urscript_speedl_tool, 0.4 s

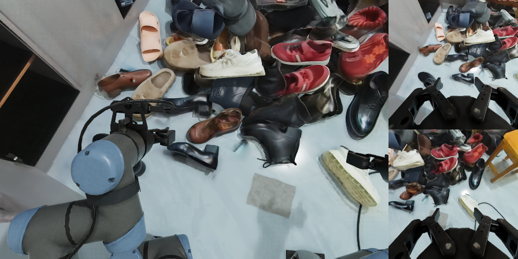R 415 695 130, 3 91 42, 99 3 -12, 87. L -158 649 201, 5 88 48, 100 -2 -8, 88. Camera 1072, -6 95 29, 100 6 0

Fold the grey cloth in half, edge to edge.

speedl(in_tool([-0.360, -0.112, 0.299, -0.09, -0.81, 0.28]), a=5) # right
rq_move(0) # right
speedl(in_tool([0.000, 0.000, 0.000, 0.00, 0.00, 0.00]), a=5) # left
rq_move(0) # left
